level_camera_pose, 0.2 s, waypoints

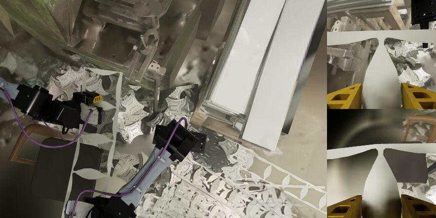R -262 1056 -153, -71 70 -1, 13 14 98, 36. L -218 1038 196, 67 70 25, -12 43 -90, 35. Camera 1969, 0 98 17, 100 0 0
R434764212429570499513514598036 L446760299567570525488543410035

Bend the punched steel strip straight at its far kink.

R434765211431572510515501599000 L447761299567574505485520403000
